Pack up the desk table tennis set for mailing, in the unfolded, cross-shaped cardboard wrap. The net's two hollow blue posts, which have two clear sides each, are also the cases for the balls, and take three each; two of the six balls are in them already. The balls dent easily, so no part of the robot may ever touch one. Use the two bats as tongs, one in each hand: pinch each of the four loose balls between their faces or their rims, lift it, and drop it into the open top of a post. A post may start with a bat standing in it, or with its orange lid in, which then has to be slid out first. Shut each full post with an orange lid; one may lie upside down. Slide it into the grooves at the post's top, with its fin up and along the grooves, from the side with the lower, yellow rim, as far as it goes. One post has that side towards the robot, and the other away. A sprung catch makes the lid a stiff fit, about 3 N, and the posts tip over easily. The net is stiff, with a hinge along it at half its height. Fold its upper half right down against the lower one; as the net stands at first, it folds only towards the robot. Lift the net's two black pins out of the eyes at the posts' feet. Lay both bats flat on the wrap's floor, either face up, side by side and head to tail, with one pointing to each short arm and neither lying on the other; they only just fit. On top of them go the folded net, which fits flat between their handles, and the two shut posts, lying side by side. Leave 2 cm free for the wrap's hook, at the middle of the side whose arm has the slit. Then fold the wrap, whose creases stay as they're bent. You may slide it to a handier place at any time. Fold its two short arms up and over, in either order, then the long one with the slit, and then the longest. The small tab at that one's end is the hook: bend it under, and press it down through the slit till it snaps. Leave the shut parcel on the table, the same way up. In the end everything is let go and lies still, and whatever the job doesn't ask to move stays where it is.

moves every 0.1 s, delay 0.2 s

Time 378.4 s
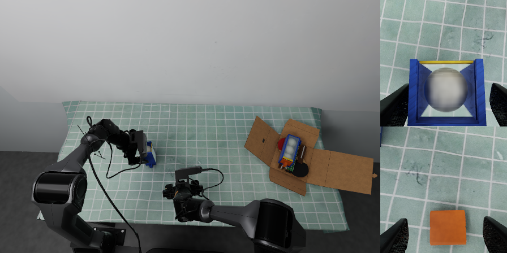C560 R494714304491586550599502515072 L457705334550587504513498401079

L500495503
R502510500500500499490 L495486502502500503500
R504520499500500498490 L490477500501499506500
R503518499500500499494 L492480500500499505500
R502517498 L491479500499499505500
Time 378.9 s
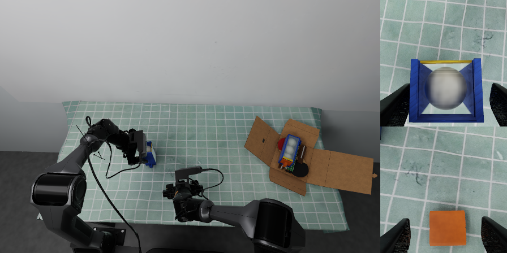C560 R494715304492586550599501515066 L456703334548587506512499401079

R501514498 L492481500499500504500
R501513498 L491480500499500505500
R501510498 L493484500500499504500
R501509498 L494486500500499503500
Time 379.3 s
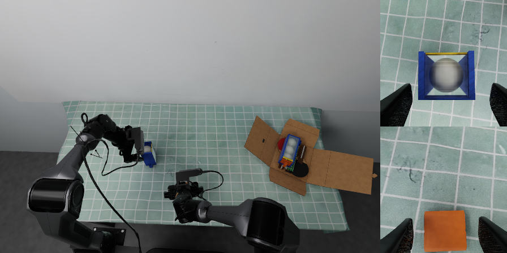C560 R495719305493586550599500514063 L454697334543590505512500401079

R501508498 L495488500
R501509498 L496487501500500502500
R501508498 L496487502500499503500
R501508498 L495488502500499503500
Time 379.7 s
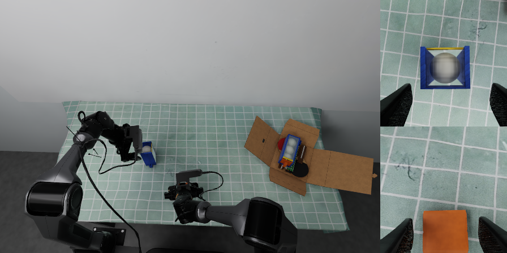C560 R495722304492586550599500515063 L452693333540591504512500401079

R501508498 L495488501
R501507498 L496490501
R501506498 L498493501
R502504498 L498495502
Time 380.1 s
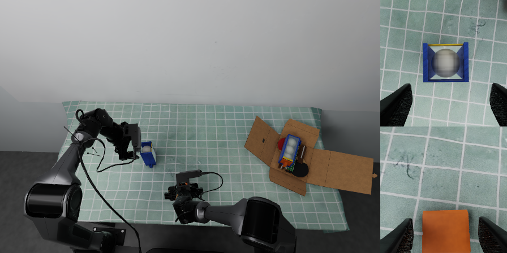C560 R494723305492586550599500515063 L451690333538592504512499401079

R502504498 L498496503
R502503498 L498496503
R501503498499499500460 L498496503
R501502498499500500460 L499497502
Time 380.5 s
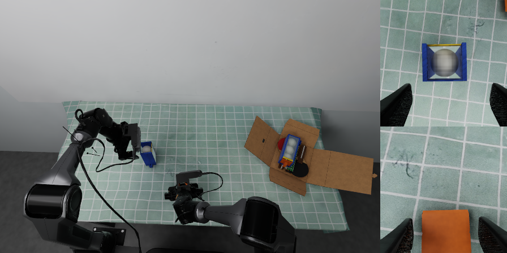C560 R494724304492586550599500515063 L451690333538592504512499401079

R501501499500500500460 L499498501
R501501499500500500460
R501501499500500500460
R501501500500500500460
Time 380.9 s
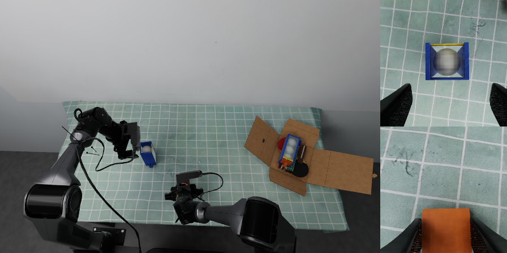C560 R495724304492586550599500515045 L450689334538592505512500401079

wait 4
R501489499 L498496503504498504500
R500477499 L496492506508497506500
R500464504496502503490 L494486511514495509500
R498453510493505507490 L494483515518494510500
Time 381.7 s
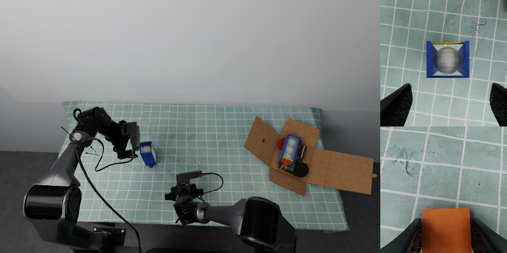C560 R495724304492586550599500515045 L449688334536593506514501401079

R495451515491507512490 L494483517520494510500
R496455517489508515490 L494484517521494509500
R496458517489507516490 L496486519521494508500
R494458516489506517490 L497486521522494508500
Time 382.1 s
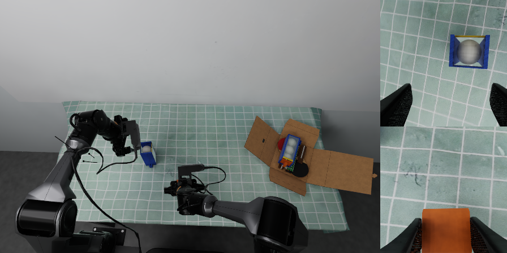C560 R494712306487589543599509510045 L447681338525593526518522404079

R493458516490506518490 L500489524522494507500
R492458516491506519490 L501491526523495506500
R493459516491505519490 L504495527524497504500
R493459516491505520490 L507497528524499504500
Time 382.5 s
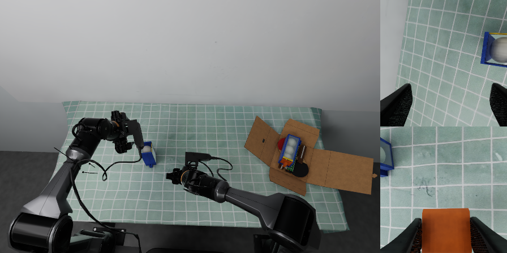C560 R494702311476591533597526499045 L446677345515586549522546414079

R494459515491505520490 L511498527525501502460
R495459515492505520490 L514499525525503501460
R496460515492504520490 L518498520525507499461
R496460515492504520490 L522497515524510497480
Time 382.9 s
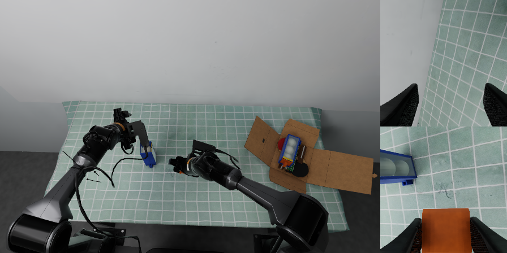C560 R493693316461588526589543487045 L447676353510571569522567429056

R496460515493503521490 L525494507522513496492
R496459514493503521490 L527491501520515494500
R497459514494503522490 L529487493519517492500
R498459514495503522490 L530484488517518490500
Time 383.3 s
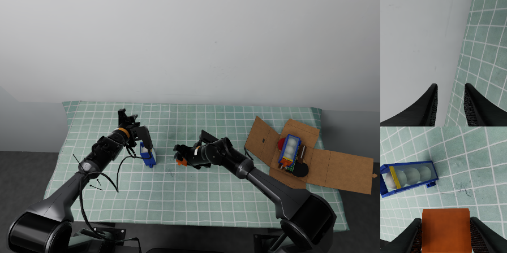C560 R493685321445581520578558476045 L451676358518552583518582445026

R498459514495502522490 L532483481514520489500
R498459514495502522490 L531483478512521489500
R497460513496501522490 L532484474509522488500
R497462512496501522490 L533485471507523488500
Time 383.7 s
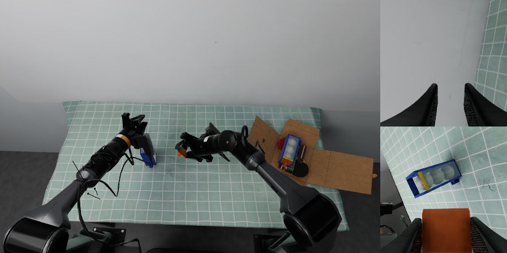C560 R494677326430570517562571466045 L460671354538534586517589457026

R498464512496501522490 L534487468505523488500
R499467512496501521490 L532489467503522488500
R498475508497500516490 L524494474501516491500
R498479507498500514490 L520496477500514492500
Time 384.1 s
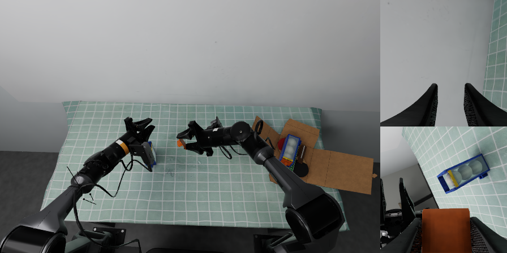C560 R494668331417554518543580460045 L469666346560522577518590461026

R498481506499500512490 L517497479499513492500
R498482506499500511490 L516497479499513492500
R498484505499500510490 L515497481499511493500
R498487503500499508490 L512499485499508495500
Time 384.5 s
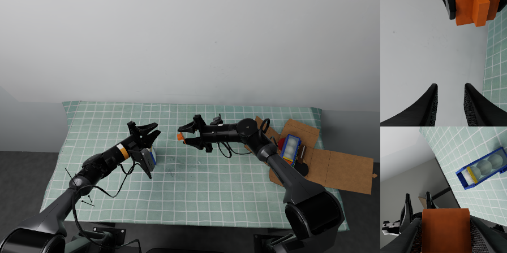C560 R494663334411542518531584456045 L474663340572516568519589459026

R496490503501499506490 L509501487499507496500
R493492502501499504490 L508501487498507496500
R491493502501499504490 L508501487498507496500
R489493502501499504490 L508501487498506496500
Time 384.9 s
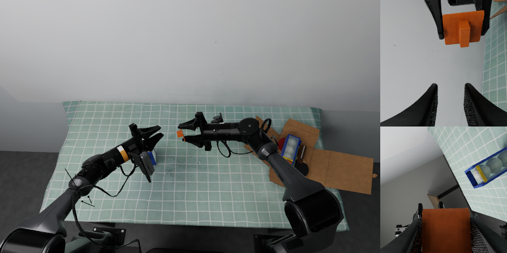C560 R494661335409537519525585454045 L477662337577512562520588458026

R488492503502499504490 L508501488498506496500
R489491503503499504490 L507501489498506496500
R492489503503499503490 L506501491498505497500
R495488502503499503490 L504502493498503497500
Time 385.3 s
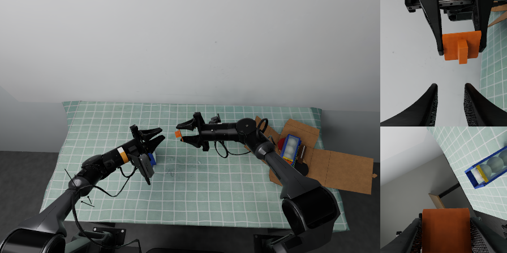C560 R492663336409537518524585453045 L478662334581511558520588456026

R496488502503499503490 L503502495498502498500
R496489501503499502490 L503502495
R496489501503499502490 L503502495499502498500
R497491501502499502490 L502502496
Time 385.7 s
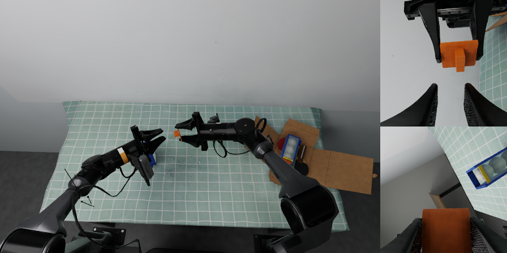C560 R491663336408536518524585453045 L479662333582511557520587455026

R498494500 L502501497
R499497500
hold
hold
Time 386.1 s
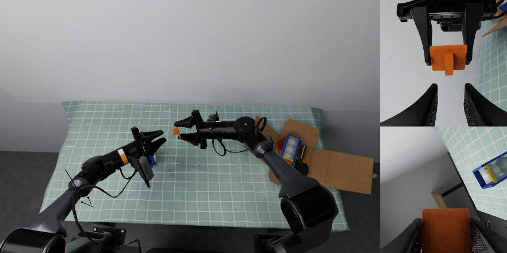C560 R491660337408534519523586455045 L480662332583510555520587454026

hold
L507500505501501498500
L513499508501502496500
L515498510502503495500
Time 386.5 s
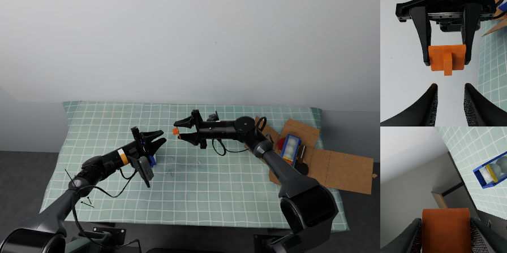C560 R490660337408534519523586455045 L480662332583510555520587454026

L515494509502503496500
L513492508503502497500
L512492506502501498500
L509494505
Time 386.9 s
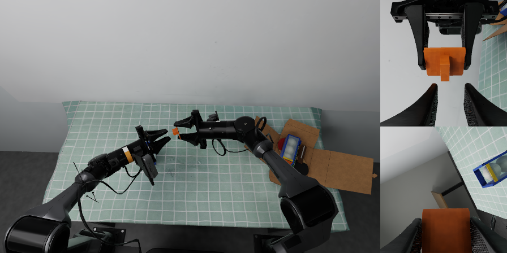C560 R490660337408534518523586455045 L483663334584507553522586454026

L508494505
L508495505
L509496506
L508496506
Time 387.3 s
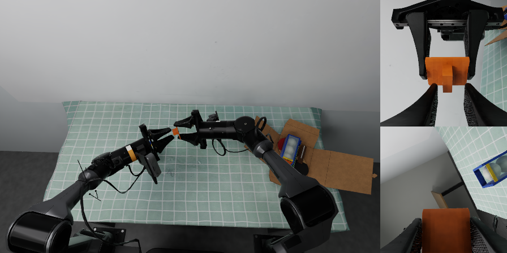C560 R490660337408534518523586455045 L486662335585505552523586454026

L505497506
L502497505
L501497504
L501497504
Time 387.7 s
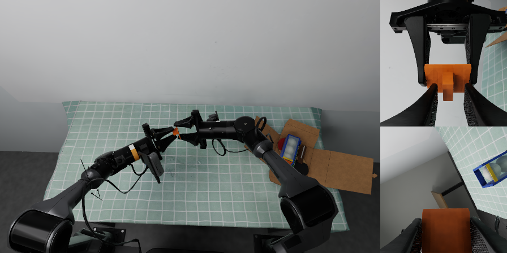C560 R490660337408534518523586455045 L488662335585505552523586454026

L501498504501499500474
L501498503501499500474
L500499502500500500487
L500500501500500501491
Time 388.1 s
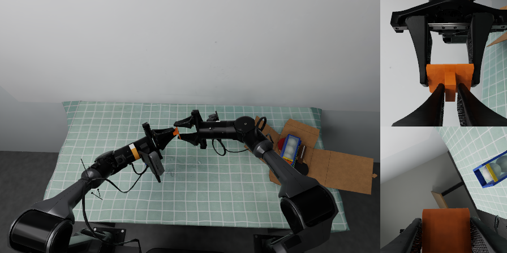C560 R490660337408534518523586455045 L489661336585504552523586455011

L500500501500500500491
L500500501500500500491
hold
hold
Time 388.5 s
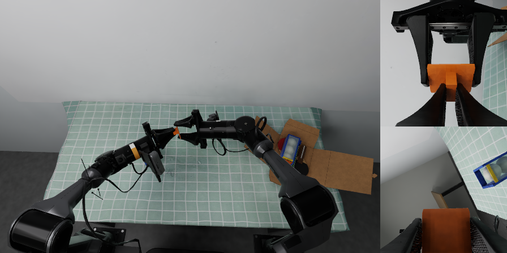C560 R491660337408534519523587455045 L489661336585504553524586455010

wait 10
R500501499500500500526
R500501499500500500526
R500501499500500500522
hold
R502499502
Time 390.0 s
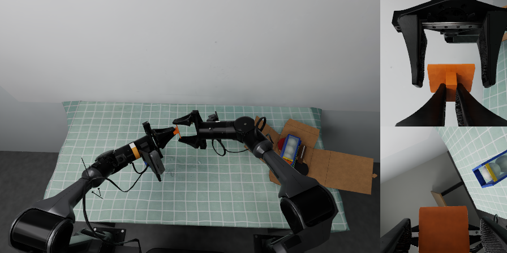C560 R490660336408534518523586455068 L489661337585504553524586455010

R501498502
R501499501
R512495499
R523491497
R527496502496502500500
R526503507491503499500
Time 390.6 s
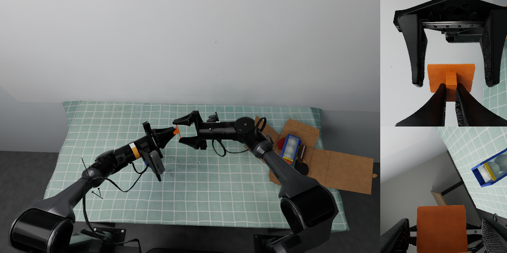C560 R491660336408534518523586454070 L489661337585504553524586455010

R516517511485504498500 L499500501496497498491
R508527514481504497500 L498500503491495495491
R497535514478504497500 L495500505486491492491
R490538513477504496500 L494498506482489489491
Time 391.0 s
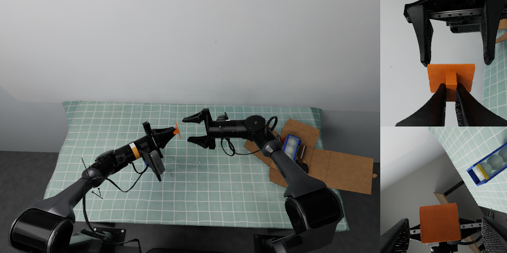C560 R498661338408535518520581445070 L489661337584505553524585454010

R482538508478503496500 L493499505481488488491
R476537504479502496500 L493500505481489488491
R480528501485501497500 L494501503486491491491
R479528501486502496509 L494501502487492491491
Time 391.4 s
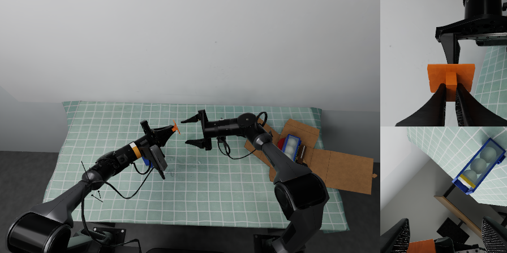C560 R495673341410541512519564425070 L487661339579507561538573443010

R477530501486502496509 L494501502486491490491
R480527502487503496505 L495501501487492491491
R479531500485503496500 L494502502486491490491
R478534500484503496500 L493502502485491489491
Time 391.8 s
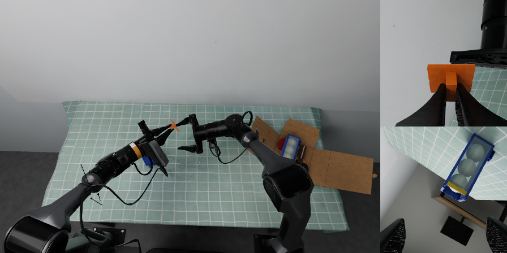C560 R488682341411545505520549415078 L486661340573510567550560437010

R482527502487503496500 L494502501488492491491
R482530501485503496500 L494502501487492490491
R480532501484504496500 L493502501486491489491
R485526501487503497500 L494502500488492491491
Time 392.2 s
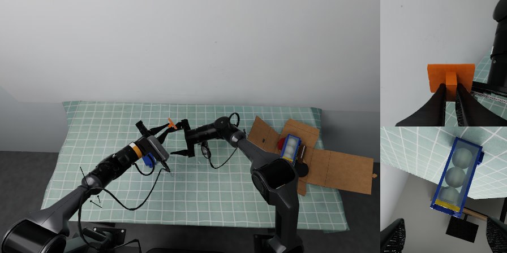C560 R481692340412548499519533408078 L484661341568513572561546435010

R483529498486503496500 L494502500487492491491
R480530498485504496500 L494502501486491490491
R483525499487504497500 L495501501489492491491
R484525497488503497500 L495499501488491490491
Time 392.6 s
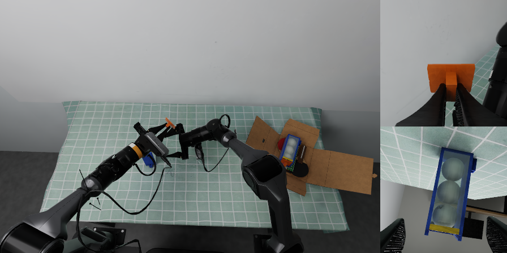C560 R475701339413549494517517403078 L482663342562518576570530436010

R485524497489503497500 L494497502487490488491
R489516499492502498500 L493497502485489486491
R493509500496502498500 L493497502484488485491
R497502501 L494498502484487485491
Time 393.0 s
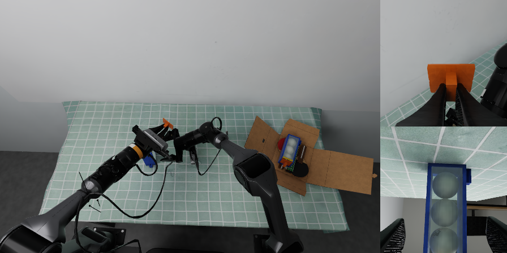C560 R471709338414551489515504401078 L481665342556524579579513440010

R499500503 L494498501484487485491
R499500503 L494498501484487485491
R499500503 L494498500484487485491
R499500502 L495498500484487485491
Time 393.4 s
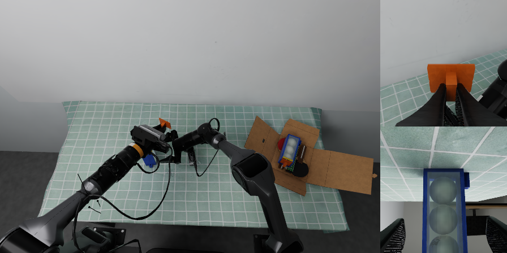C560 R469711337415551488514501401078 L478666343548532582587491452010

L495498499484487485491
L495498498484487485491
L496498498484487485491
L496499497484487485491
